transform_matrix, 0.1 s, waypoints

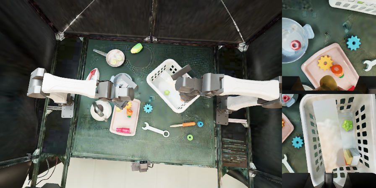R 17 -192 180, 16 26 -95, 61 -79 -11, 15. L -22 126 121, 9 -29 -95, -64 -75 16, 31. Camera -155 15 1030, 21 1 -98, 4 -100 0
right matrix: 0.778 0.607 0.165 0.017 0.559 -0.787 0.259 -0.192 0.287 -0.109 -0.952 0.180; gripper: 0.015
left matrix: 0.763 -0.639 0.094 -0.022 -0.594 -0.751 -0.289 0.126 0.255 0.164 -0.953 0.121; gripper: 0.031

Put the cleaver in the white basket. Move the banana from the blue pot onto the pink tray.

right matrix: 0.780 0.607 0.153 0.054 0.569 -0.789 0.233 -0.185 0.262 -0.094 -0.960 0.109; gripper: 0.000
left matrix: 0.802 -0.583 -0.129 -0.093 -0.595 -0.799 -0.083 0.123 -0.055 0.144 -0.988 0.095; gripper: 0.013
